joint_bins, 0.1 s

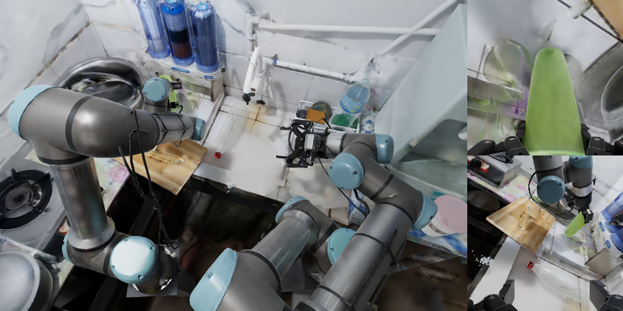R joints 44 -137 141 -76 -36 32, 337 -137 254, 45 69 -57, 86 -17 48, 87. L joints 72 -65 116 -184 -71 -19, 707 287 143, 72 10 -68, -14 99 0, 61. Camera -136 36 986, 51 -3 -86, -4 -100 1

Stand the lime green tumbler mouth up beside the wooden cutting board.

128 128 128 128 128 128 255 128 128 128 127 128 128 254
